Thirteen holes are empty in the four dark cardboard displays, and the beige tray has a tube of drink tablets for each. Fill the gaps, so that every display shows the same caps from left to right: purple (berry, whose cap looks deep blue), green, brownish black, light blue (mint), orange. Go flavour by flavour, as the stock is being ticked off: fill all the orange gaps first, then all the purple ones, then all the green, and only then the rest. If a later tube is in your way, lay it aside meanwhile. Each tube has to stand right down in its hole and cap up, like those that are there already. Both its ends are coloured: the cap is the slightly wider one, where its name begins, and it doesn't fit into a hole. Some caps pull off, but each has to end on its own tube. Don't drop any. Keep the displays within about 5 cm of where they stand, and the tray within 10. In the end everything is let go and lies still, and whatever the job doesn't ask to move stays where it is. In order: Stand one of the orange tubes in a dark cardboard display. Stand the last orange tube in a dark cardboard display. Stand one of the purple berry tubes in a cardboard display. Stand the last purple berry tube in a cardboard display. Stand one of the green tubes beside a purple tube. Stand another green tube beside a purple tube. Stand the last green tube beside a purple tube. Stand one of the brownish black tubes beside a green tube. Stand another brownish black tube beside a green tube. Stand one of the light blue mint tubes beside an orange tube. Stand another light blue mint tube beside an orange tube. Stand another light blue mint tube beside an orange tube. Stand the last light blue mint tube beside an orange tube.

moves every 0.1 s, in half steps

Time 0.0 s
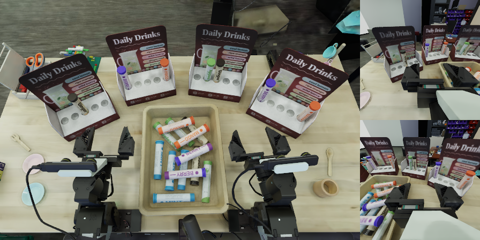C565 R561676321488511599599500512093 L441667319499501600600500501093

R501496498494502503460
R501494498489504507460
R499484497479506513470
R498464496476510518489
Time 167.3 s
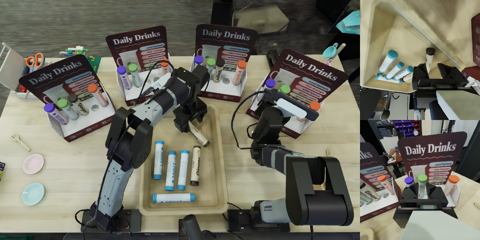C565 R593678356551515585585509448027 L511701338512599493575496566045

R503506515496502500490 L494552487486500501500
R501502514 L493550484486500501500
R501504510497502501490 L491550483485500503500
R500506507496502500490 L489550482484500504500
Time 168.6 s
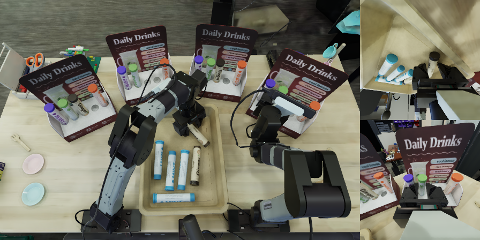C565 R593682357551518584585507447027 L510708336511598486576500565045

L500496500
L500496500
L500496500
L500496500
L500496500
L500496500
L500496500
L500496500
L500496500
L502496501
L501494503
L501494503
L502494501
L501494503
L502496501
L501496503
L501494503
L501496503
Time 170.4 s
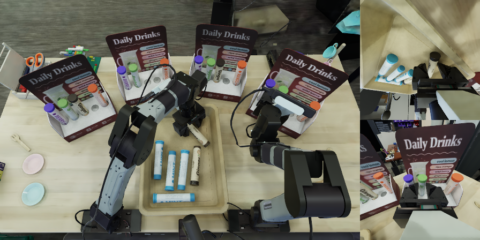C565 R593682357551518584585506447027 L510708336511598486576501565045

R500498500500500500514 L502496501500500500465
R500498500500500500513 L501496503500500500465
R500498500500500500510 L501496503500500500482
R495502501 L502496501500500500484
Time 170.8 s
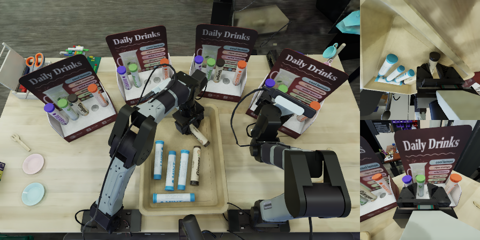C565 R594681357553518583584506445038 L510708336511598487576500565027

R493504500 L500498500500500500484
R493504500 L499498497499500502484
R489504487 L499470502501500498490
R485504473499498502500 L501440505504500498490
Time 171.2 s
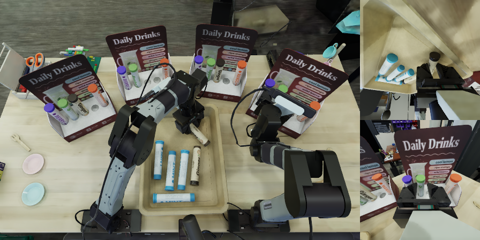C565 R594681357553518583584506445038 L510706337511599487576500565027

R487504470 L501440505
R483508462 L498426496505502496490
R480514458496500502500 L491418483502504497490
R481518461494502503500 L489432480
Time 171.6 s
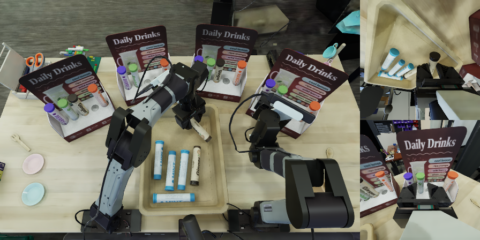C565 R591681352552518584584506446038 L511695337513599490576496565027

R478512450 L491432476498514496490
R472508440 L492438470495526497490
R464506442493498496500 L499448478502536501490
R462502455487494490500 L503456490508540502490
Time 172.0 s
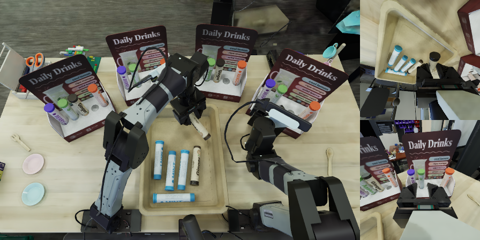C565 R585679346550517585585507448038 L510684336514599492583493556027

R460498481482486483500 L499464502518540508490
R459498499478480478500 L493470508524540514490
R455502502473476471500 L482472515534536517490
R444500500471468467500 L473460523541532517490
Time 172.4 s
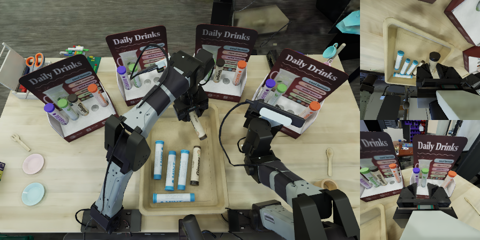C565 R580676345545519587589494455038 L509679336508600500592493539027

R437496493472464465500 L459448534550524517490
R435498488472462465500 L456446544555520516490
R435502488471460462500 L456454553559514518490
R436506486471460462500 L457462558559510518490
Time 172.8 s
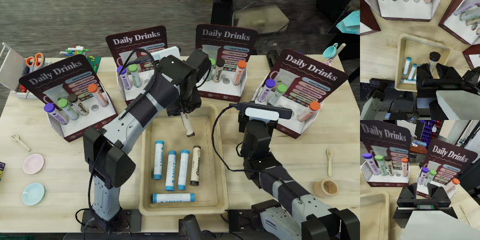C565 R572673344532523592593476473038 L501671338500598522596493528027

R437508485472458461500 L460466565561508519490
R437508485472458461500 L463464569563504518490
R438508483474458462500 L463460571566502517490
R437508482474458462500 L462456573569500517490
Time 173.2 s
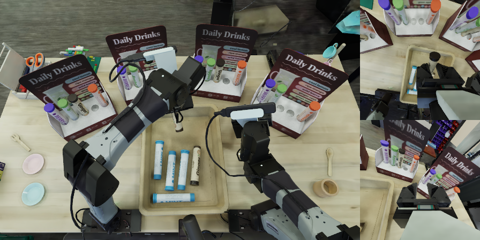C565 R564672342519529594590458494038 L493668342492589545597497523027

R439508478476456461500 L463454576569498517490
R440510477476456461500 L465450577569496517490
R442510473476456461500 L467450578571496518490
R440510472478456462500 L466450575571494518490
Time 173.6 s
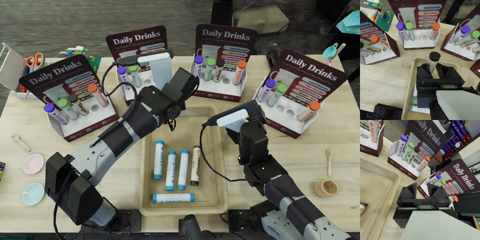C565 R556671340506536593580443516038 L485665347484574566598502521027

R444510470478456462500 L464450570571492518490
R445512468478456462500 L466446566572490519490
R448512466478454462500 L462444561571488518490
R448512463479454465500 L455442557570486519490
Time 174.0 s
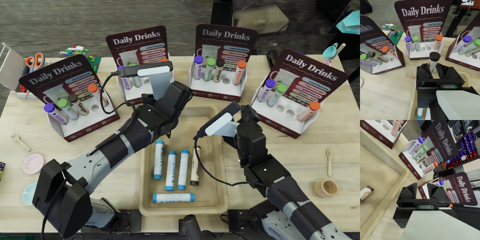C565 R549671337496544590564432536038 L478665352476554581597509523027

R449512461479454465500 L445446563557484512490
R448512458480454463500 L435450569546484508490
R451514458480454463500 L443458578539486500490
R454516455480454463500 L459474578535488499490
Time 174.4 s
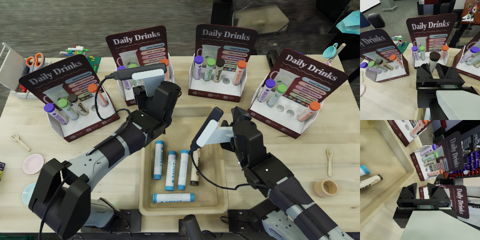C565 R542670334486552584543427553038 L470662360469538587595511529027

R458516453479454465500 L489490567529494498490
R459516451479452465500 L505506559522498499490
R460516449479452465500 L506506541518498497490
R460522449479452465500 L502496529516498496490
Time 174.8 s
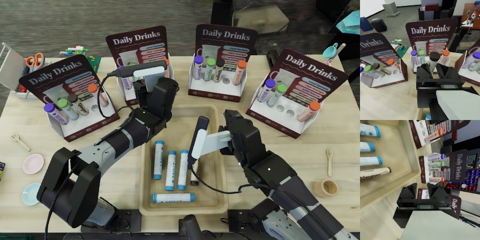C565 R536669330478561576519426565038 L470663366469533589595511530027

R464526447479452465500 L500490521515498495490
R467528446478452462500 L499494518515498495490
R468524444480452463500 L497498517512498495490
R469522443479450465500 L498498515512496495490
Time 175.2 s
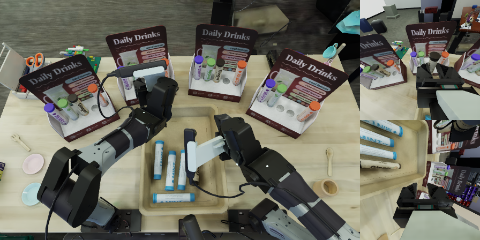C565 R529670325474570566492430571038 L470663367469531590595510530027

R473522443479452465500 L499500513509498496490
R476524442477452464500 L501498510509498496490
R477524440477450464500 L500492507509498496490
R479526437476450465500 L500488507507498495490
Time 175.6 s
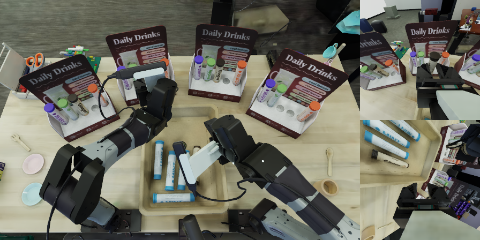C565 R524670320473579555466438571038 L470664368469530590595508530027

R484526435478452466500 L500488504505498496490
R484526435476450465500 L497494501
R487526435477450464500 L497496501
R489524436477452464500
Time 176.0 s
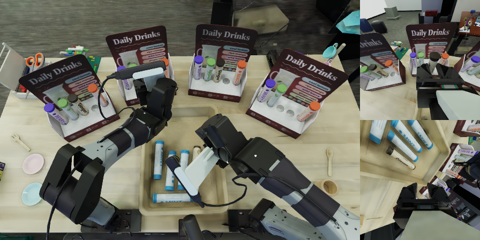C565 R519671314474586544442450565038 L469663369469529590595507531027

R491524432476452465500
R494524434476452465500
R499526435474452464500
R500526433475452463500
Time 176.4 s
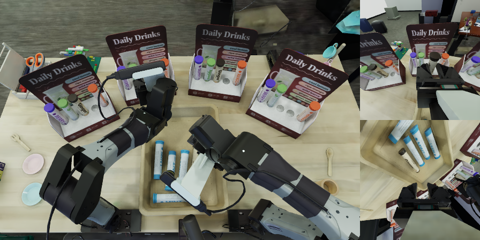C565 R514673309479592533423464553038 L469663369469529590595507531027

R502530432475450463500
R502530432475450463500
R508530435475452463500
R508528435475452463500
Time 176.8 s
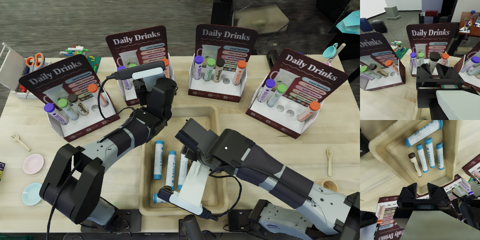C565 R510676303487596523409479535038 L469663369468529590595506531027

R512526435474454464500
R514526436474456464500
R518534446479466469500
R518540453482476476500
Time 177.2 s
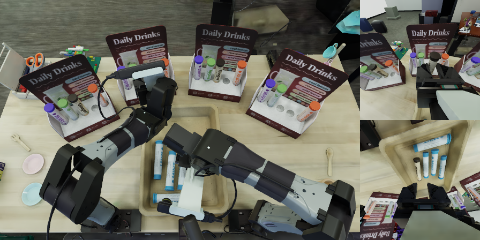C565 R506679298494598516402491519038 L469663369468529590595506531027

R520540461484484479500
R523542465485488482500
R523538467485490482500
R523536472486492485500
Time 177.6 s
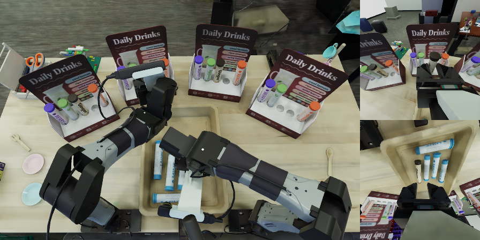C565 R506682297497599515401495514038 L469663369468529590595507531027

R520536473486494488500
R521538471488496489500
R523540472486496488500
R521534471488496489500
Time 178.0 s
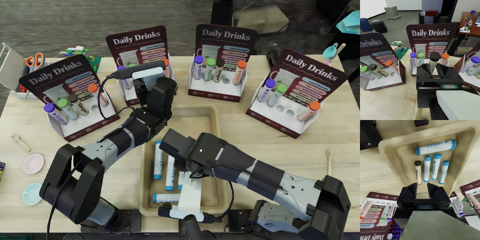C565 R505685297497599515401495514038 L469663369468529590595507531027

R520528473488496489500
R523524472486496488500
R526522471486496488500
R526522471487496486500
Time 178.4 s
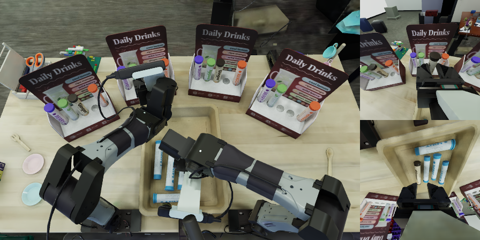C565 R505685297497599515401494514038 L469663369468529590595507531027

R526522471486496488500
R525520473488498489500
R522514478490498490500
R513506485494498494500
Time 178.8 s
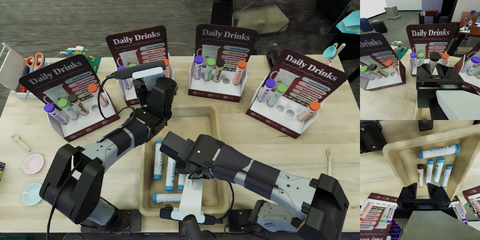C565 R507688294501599510401499513038 L469663369468529590595507531027

R508502491
R503500495
hold
hold
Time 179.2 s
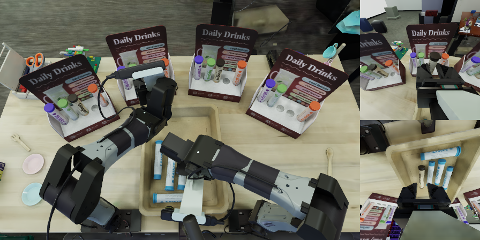C565 R508688293502600509401501512038 L469663369468529590595507531027

hold
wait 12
L497506512503500502490
L492512526
L488526549508500502490
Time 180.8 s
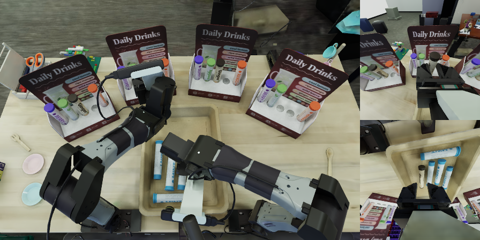C565 R508688293502600509401500512038 L468662370467527591594505533027

L487542562510502503490
L492546565509504505490
L503528546508508502490
L507512539511508502490
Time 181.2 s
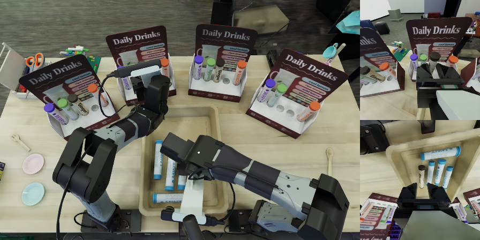C565 R508688293502600509401500512038 L464669378465525590594507534027

L511502537513508501490
L507510539511506502490
L505520535507506504490
L505518528505506503490
